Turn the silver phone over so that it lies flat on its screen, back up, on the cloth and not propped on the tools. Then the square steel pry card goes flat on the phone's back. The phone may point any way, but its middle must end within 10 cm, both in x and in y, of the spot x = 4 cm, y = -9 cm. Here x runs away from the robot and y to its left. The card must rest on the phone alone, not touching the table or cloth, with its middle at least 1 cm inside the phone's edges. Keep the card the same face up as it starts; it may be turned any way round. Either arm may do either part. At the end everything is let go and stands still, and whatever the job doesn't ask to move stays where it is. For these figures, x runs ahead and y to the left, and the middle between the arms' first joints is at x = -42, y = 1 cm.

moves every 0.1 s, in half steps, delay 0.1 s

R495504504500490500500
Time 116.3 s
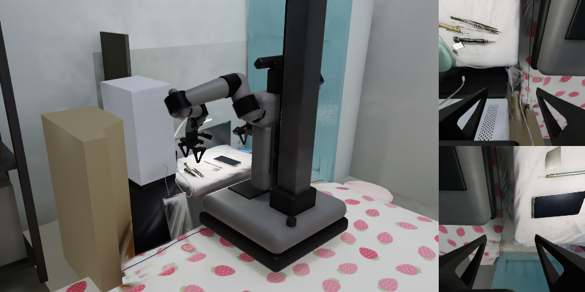C521 R543684721502600496434504575089e618595719 L471681665500600499567500425089e466594589

R493510512500482500500
R489512519501472498500
R487514521503466500500
R484516518503464500500e483488503
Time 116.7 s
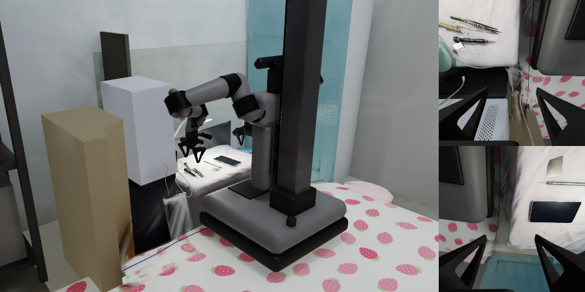C521 R540685722501600496423503564089e617595720 L471681665500600499567500425089e466594589

R486516519501466498500e482490504
R480510527502466501500
R479508529503464502500
R485514524503464500500
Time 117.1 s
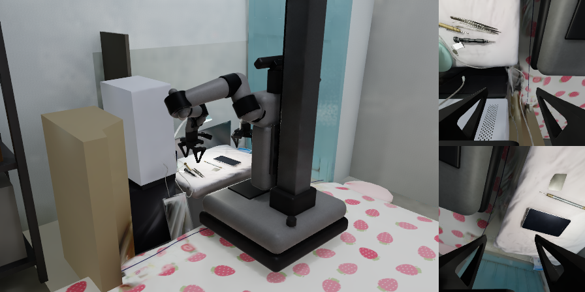C521 R536688725501600496409503541089e614595721 L471681665500600499567500425089e466594589

R485516521501466498500
R483516523503466500500
R485518521501464498500
R487520518501464498500
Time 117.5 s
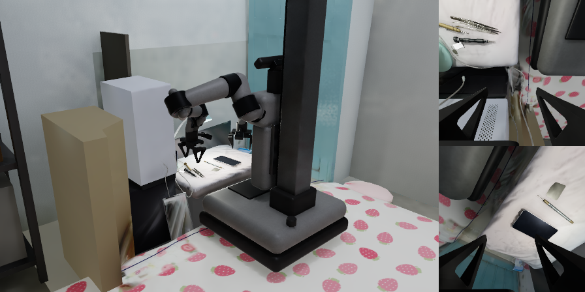C521 R531691729501600497401501512089e611597723 L471681665500600499567500425089e466594589

R485518521501466498500
R484518518500466500500
R483520520500466500500
R484520518501464498500
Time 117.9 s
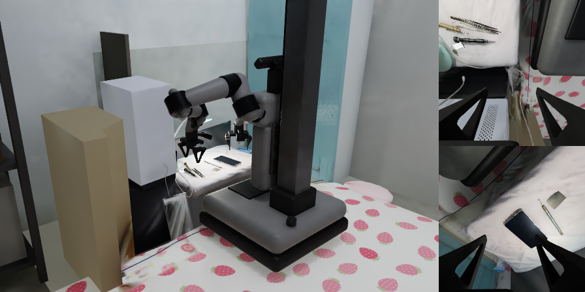C521 R528693732501600498401501489089e607600724 L471681665500600499567500425089e466594589

R481520519502464501500
R480518517502466501500
R481520519502466501500
R483520517500464500500
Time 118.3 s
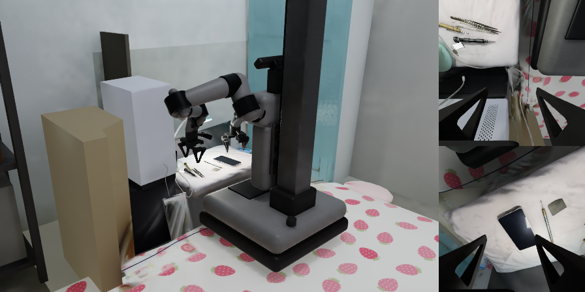C521 R524696735501600500407501463089e601604726 L471681665500600499567500425089e466594589

R481520516500464500500
R480526517500466500500
R482528514499468502500
R491524508500480500500
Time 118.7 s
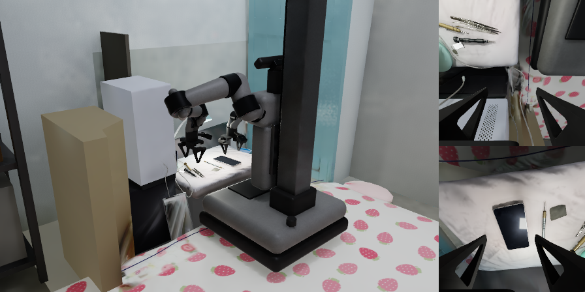C521 R519699739500600500420500440089e594608727 L471681665500600499567500425089e466594589

R496522505500488500500
R495522506500488500500
R497522508500490500500
R498520506500492500500
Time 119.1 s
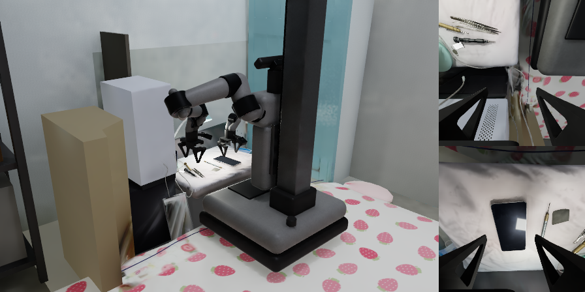C521 R517703740499600500427500431089e589612727 L471681665500600499567500425089e466594589

R499516504498494499500
R501514506500496497500
R501514506500496500500
R501514506500494500500
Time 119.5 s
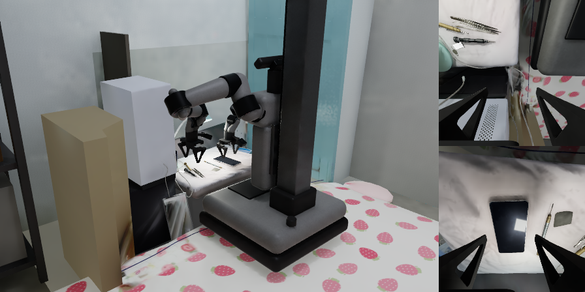C521 R516705740499600500431500428089e587614727 L471681665500600499567500425089e466594589

R504516508501494498500
R502512504
R504508501
R505504504
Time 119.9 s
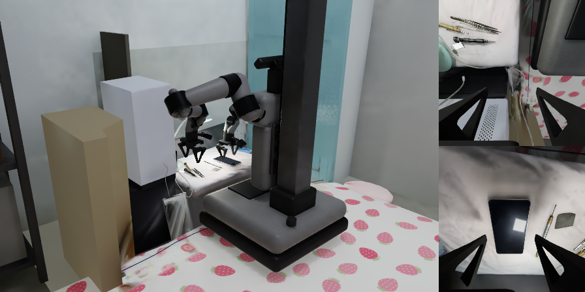C521 R515707741499600500434500425089e586616727 L471681665500600499567500425089e466594589

R506504505
R506504505
R505504504
R505504504
R503504502
hold
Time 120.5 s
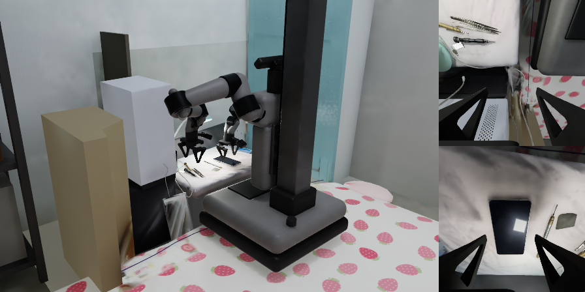C521 R516707741500600500433500425089e586616727 L471681665500600499567500425089e466594589

hold
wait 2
R501508498
R501516498
R501526498
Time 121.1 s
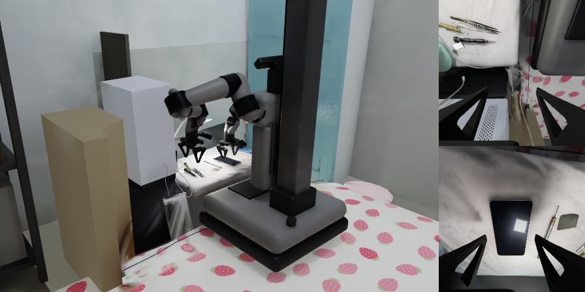C521 R516708741500600501433500425089e586616727 L471681665500600499567500425089e466594589

R497528498
R495518496
R495514496
R496514499
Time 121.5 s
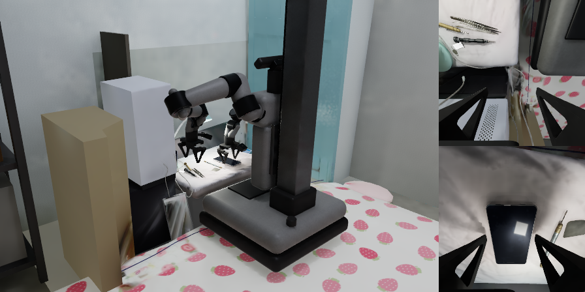C521 R517713741500600500434500425089e585619727 L471681665500600499567500425089e466594589

R498514499
R498514499
R496508502
R494508501
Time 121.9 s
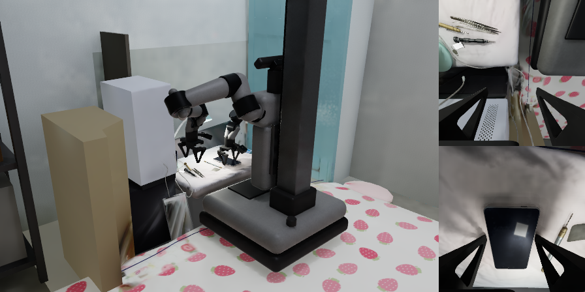C521 R517715741500600500434500425089e584621726 L471681665500600499567500425089e466594589

R496512499
R498514499
R498512499
R498510499
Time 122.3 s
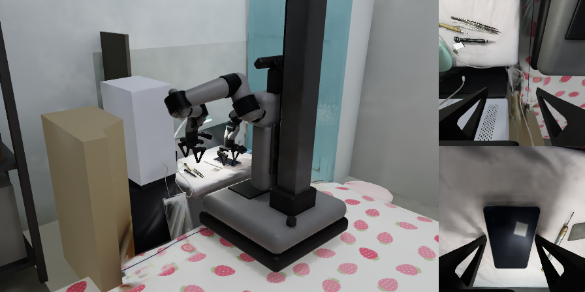C521 R516716741500600500434500425089e584621726 L471681665500600499567500425089e466594589

R498508499500502500474
R500510497500502500474
R501510496500502500486
R501510496500502500487
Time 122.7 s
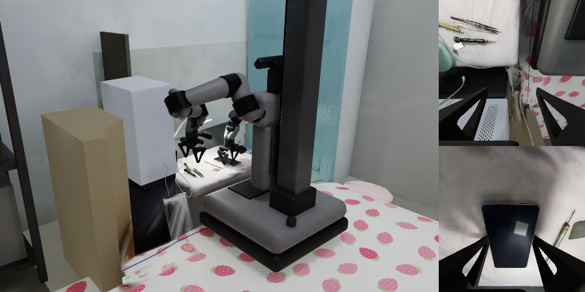C521 R516715742499600500434500425077e584621726 L471681665500600499567500425089e466594589

R501510496500502500487
R501510496500502500487
R501510496
R501510496
R501510496
R501510496
R501510496
R501510496
R501510496
R501510496
R502494494496504502490 L507508518508504499500
R502478491492504504490 L513518537517508497500
R502460487483506510490 L521526553525512496500
R501446488477508515490 L528530560529514494500
R500458500487506511490 L515520536516508495500e497504515
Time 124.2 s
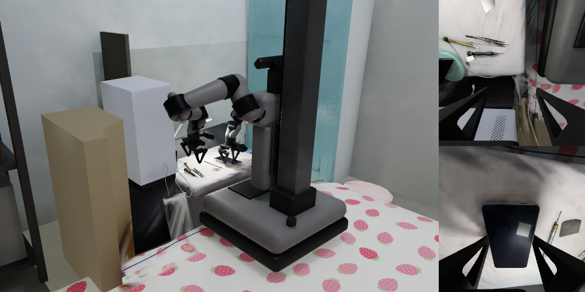C521 R517712739496599491431490428077e587620727 L474684673501599513561510421089e465597590

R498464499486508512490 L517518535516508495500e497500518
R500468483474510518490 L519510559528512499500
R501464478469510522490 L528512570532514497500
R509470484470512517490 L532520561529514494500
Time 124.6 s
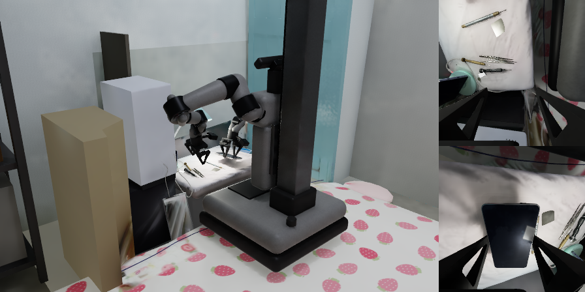C521 R517705738484596478429473435076e591617727 L479688683506596529556521419089e464601592

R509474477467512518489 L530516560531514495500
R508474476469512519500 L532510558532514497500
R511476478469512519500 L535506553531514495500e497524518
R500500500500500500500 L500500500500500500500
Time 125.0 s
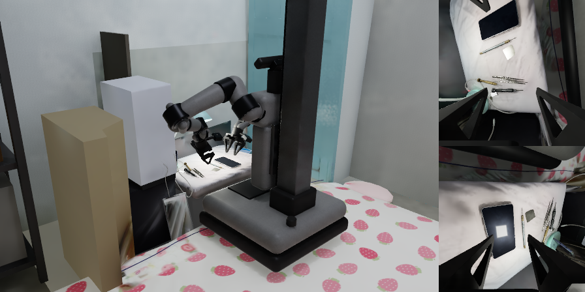C521 R519699734469586459430450449062e596617727 L485690695514586548548537420089e463607594

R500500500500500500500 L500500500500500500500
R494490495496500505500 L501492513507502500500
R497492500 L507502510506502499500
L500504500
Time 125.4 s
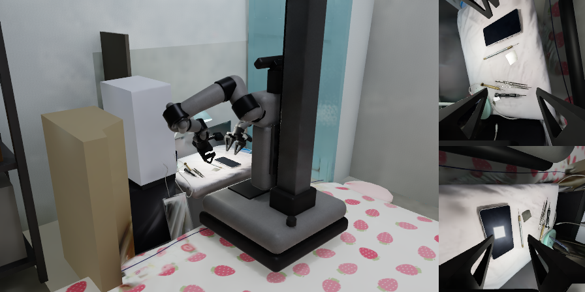C521 R519698734467584457431447451062e597618727 L487690697515585551547539421089e463608595

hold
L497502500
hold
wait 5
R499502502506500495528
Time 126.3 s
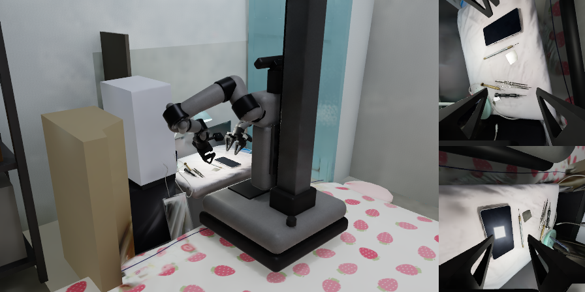C521 R519698734467584457431448451062e597618727 L486690697515585551547539421089e463608595

R498504503514498491528
R494504505522498487515
R488500513529498484500
R489502512530496483500
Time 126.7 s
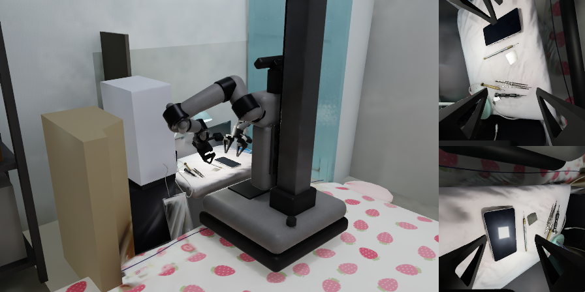C521 R519700733476591466427460444089e597616727 L486690697515585551547539421089e463608595

R489502512529496481500
R485502507527496483500
R484504508529496484500
R488508506521498488500
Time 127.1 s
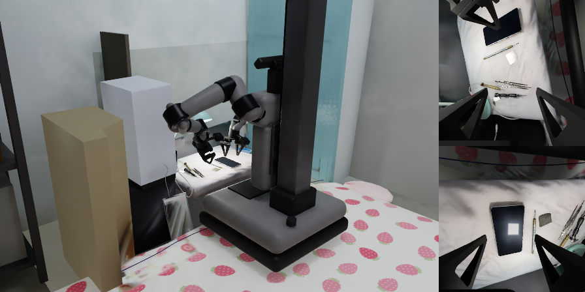C521 R519702734490598485425483436089e594612727 L486690697515585551547539421089e463608595

R489510504513498492500
R492512507511500496500
R492510507510500497500
R497510510508500496500
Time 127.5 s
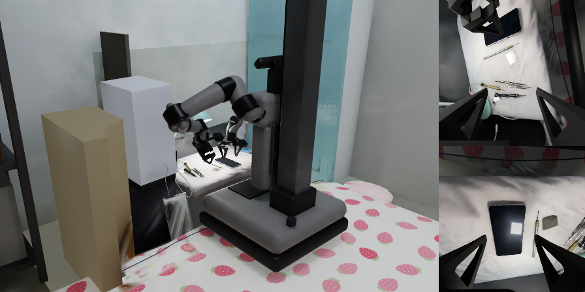C521 R517705734496600493425492434089e591613727 L486690697515585551547539421089e463608595

R497510508508498496500
R498510509509500494500
R498512509509500494500
R497508508506500499500
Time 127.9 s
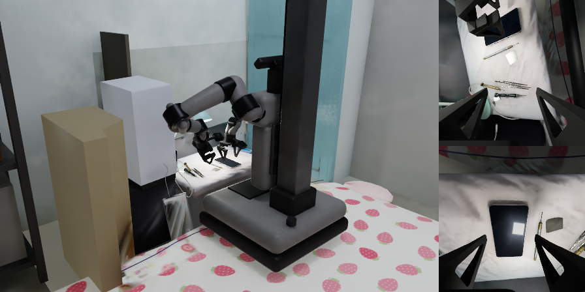C521 R517707734499600497426497433089e590614727 L486690697515585551547539421089e463608595

R498502509
R498500509
R497500508
R498500506
R500500507
R499500504
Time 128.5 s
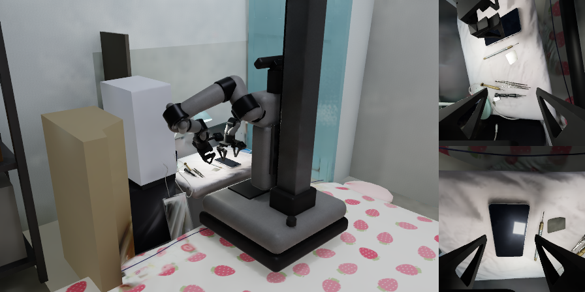C521 R516707734500600499426499433089e589614727 L486690697515585551547539421089e463608595

hold
hold
R499508504
R498516506501502498500
R501526506
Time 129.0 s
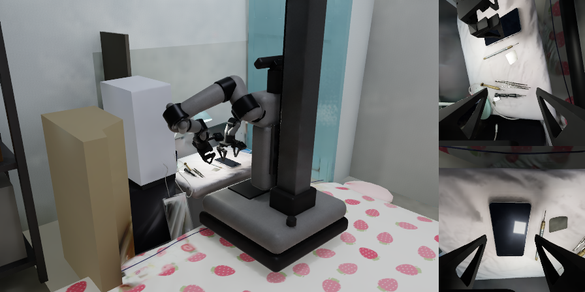C521 R517708736499600500426499433089e589614727 L486690697515585551547539421089e463608595

R498528499
R500520500
R497514500
R496512502
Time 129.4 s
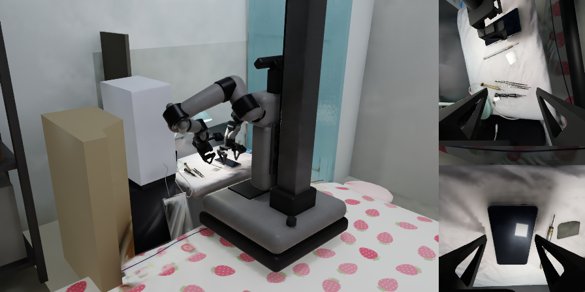C521 R517713736501600500426500433089e588617727 L486690697515585551547539421089e463608595

R497514500
R498512499
R498510499
R497508500
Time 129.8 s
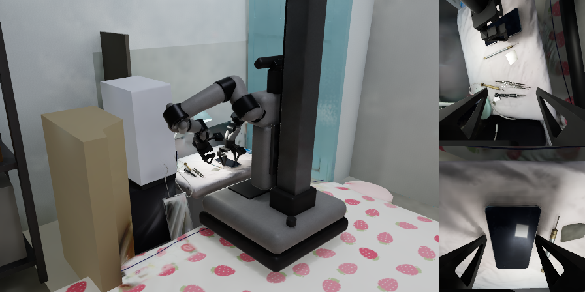C521 R517715736501600500426500433089e587618726 L486690697515585551547539421089e463608595

R497510500
R498514499
R501512498
R501510498
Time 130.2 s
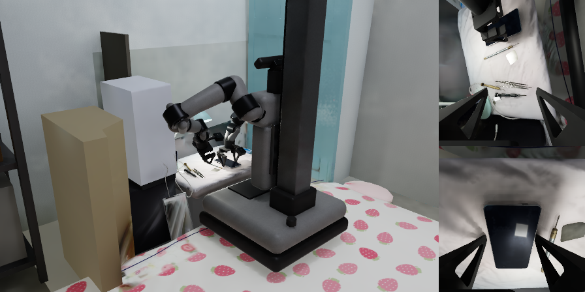C521 R517716736500600500426500433089e586619726 L486690697515585551547539421089e463608595

R501508498500502500474
R501508498500502500474
R501508498500500500486
R501508496500500500488
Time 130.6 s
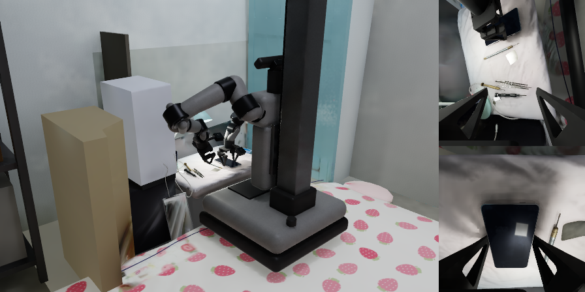C521 R516715737500600500425500433077e586619726 L486690697515585551547539421089e463608595

R502508497500500500488
R502508497500500500488
R502508497
R502508497
R502508497
R502508497
R502508497
R501508496
R502508497
R502508497
R504492495496502502490 L506500509506502499500
R502478494492504504490 L510500517511504498500
R503458490483506510490 L518500526515508496500
